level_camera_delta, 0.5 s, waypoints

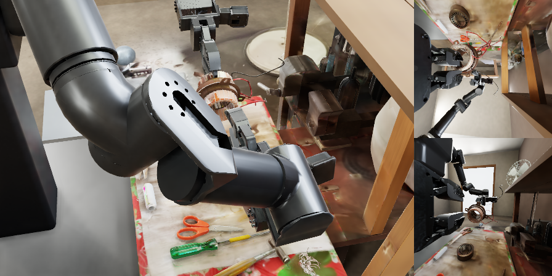R 51 626 716, -26 10 96, 9 99 -8, 34. L 18 635 897, 20 23 -95, 5 -97 -22, 12. Camera 923, 0 68 73, 100 0 0

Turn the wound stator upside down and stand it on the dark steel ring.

R491493538510507509499 L499481479475500494488
